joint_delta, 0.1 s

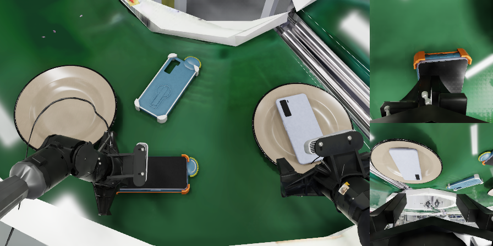R joints 13 63 -42 13 33 -17, 280 -197 192, 62 26 -74, -40 92 -1, 83. L joints -24 88 -41 -19 39 74, 236 150 44, 13 -27 -95, 99 12 10, 0. Camera 11 8 871, 41 3 -91, 14 -99 3

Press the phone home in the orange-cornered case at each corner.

R500500500500500500501 L500489501503471490500
